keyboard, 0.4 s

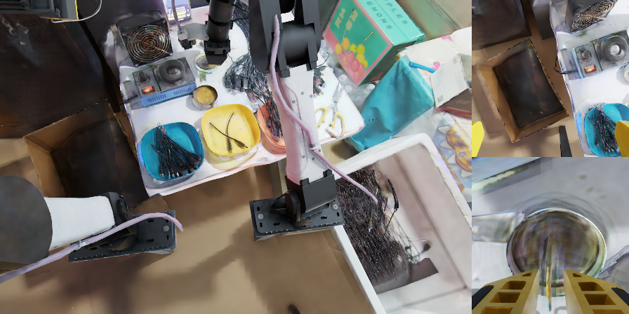R -23 544 543, -14 99 -2, -14 0 99, 17. L -273 251 318, -9 88 47, 99 3 13, 94. Camera 567, 7 92 40, 100 -8 0

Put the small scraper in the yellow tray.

R> d1 s1
